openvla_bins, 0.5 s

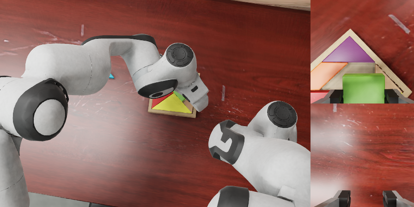R 290 118 1150, 0 33 94, 99 10 -3, 39. L 89 -43 1251, 10 29 95, 63 72 -28, 47. Camera 1226, 0 -33 -94

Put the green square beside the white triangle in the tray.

128 128 128 128 129 129 134 128 129 128 128 129 129 135
